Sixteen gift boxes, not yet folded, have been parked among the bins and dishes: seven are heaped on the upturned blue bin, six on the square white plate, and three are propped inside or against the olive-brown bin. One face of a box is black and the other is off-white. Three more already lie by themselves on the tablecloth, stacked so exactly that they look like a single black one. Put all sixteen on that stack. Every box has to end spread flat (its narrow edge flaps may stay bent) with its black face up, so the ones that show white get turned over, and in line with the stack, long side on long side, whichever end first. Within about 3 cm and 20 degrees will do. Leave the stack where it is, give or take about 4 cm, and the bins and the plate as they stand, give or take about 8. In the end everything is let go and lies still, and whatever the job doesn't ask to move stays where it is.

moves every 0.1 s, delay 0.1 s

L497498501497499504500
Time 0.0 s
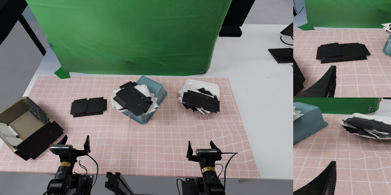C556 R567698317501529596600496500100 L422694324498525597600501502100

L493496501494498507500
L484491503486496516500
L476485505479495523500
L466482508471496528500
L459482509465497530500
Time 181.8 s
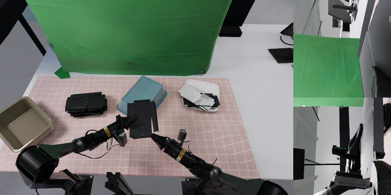C556 R509677319421503561502600498000 L492683343582502557505599489001

hold
hold
hold
hold
R500499500500500500540
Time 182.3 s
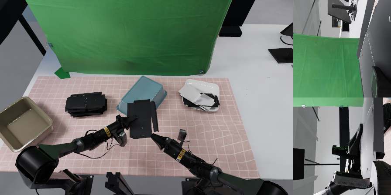C556 R509677319421503561502600498000 L492683343582502557505599489001

R500499500500500500540
R500499500500500500528
R500500500500500500509
hold
hold
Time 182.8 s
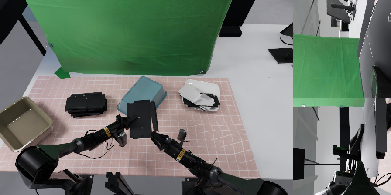C556 R509677319421503561502600498039 L492683343582503557504599489001

hold
R504500499
R508499497
R519502503499505499500 L494500503498498500500
R528508508498510497500 L488501506496497501500
R538517521497516495500 L475504512490492504500
R543523532496521494500 L463507518484488507500
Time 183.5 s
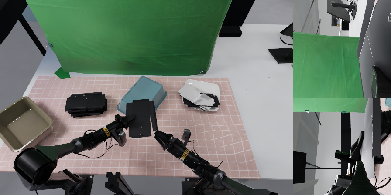C556 R515676321425502566502600500039 L490682344581504559504599487001

R545525539494522493500 L451510525480482509500
R546524541494523493500 L443512528478477510500
R547525541492521494500 L438513530479472511500
R547522541493521495500 L436513530480469511500
R548520539493520497508 L434512530482466511500
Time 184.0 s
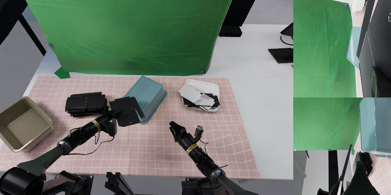C556 R535685337451515586511599489039 L469685355559530575499593464001

R550520536493519497508 L433511530484464510500
R553521535493518498509 L433511530485462509500
R553522534493517498506 L433511529486461509500
R553522532493516499508 L433513528487460510500
R553522531494515500505 L434513527489460511500
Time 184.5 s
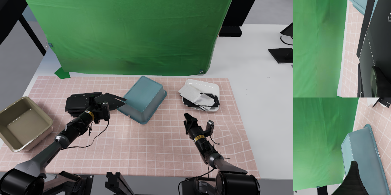C556 R559696354480529593508596472054 L441687369507552585511584447001

R554522528495513500505 L436511525493460512500
R555522526496513500500 L438510524496460513500
R557522522496512501500 L444509521501463513500
R558523519496512501500 L450507518504467514500
R554521515497511501500 L462504512505475512500
